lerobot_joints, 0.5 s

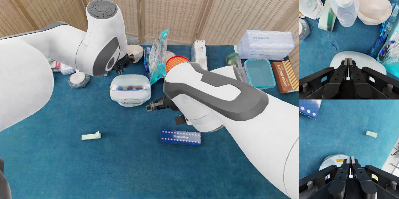R joints -21 13 42 -135 56 143 81, 471 21 155, -4 65 -76, -43 68 60, 2. L joints 9 20 -19 -116 12 138 -84, 610 158 160, 8 2 -100, 36 -93 0, 1. Camera 237 9 835, 36 3 -93, 10 -99 1
{"right_j1.pos": -21.5, "right_j2.pos": 13.4, "right_j3.pos": 41.5, "right_j4.pos": -134.7, "right_j5.pos": 55.7, "right_j6.pos": 143.0, "right_j7.pos": 81.2, "right_grip.pos": 2, "left_j1.pos": 8.5, "left_j2.pos": 20.1, "left_j3.pos": -18.5, "left_j4.pos": -115.5, "left_j5.pos": 12.4, "left_j6.pos": 138.2, "left_j7.pos": -83.5, "left_grip.pos": 1}

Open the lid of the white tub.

{"right_j1.pos": -13.8, "right_j2.pos": 19.7, "right_j3.pos": 39.8, "right_j4.pos": -127.9, "right_j5.pos": 52.9, "right_j6.pos": 147.4, "right_j7.pos": 104.0, "right_grip.pos": 0, "left_j1.pos": 6.5, "left_j2.pos": 25.8, "left_j3.pos": -15.5, "left_j4.pos": -111.9, "left_j5.pos": 15.4, "left_j6.pos": 140.9, "left_j7.pos": -87.4, "left_grip.pos": 0}
